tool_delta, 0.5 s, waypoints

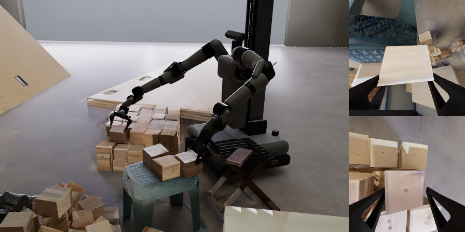R -344 814 2021, -30 90 -32, -95 -27 12, 90. L 76 697 1374, -52 78 -36, 52 -5 -85, 85. Camera 1050, 0 34 94, 100 0 0

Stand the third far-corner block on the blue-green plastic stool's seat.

R496493511503500501499 L502501501500500500459
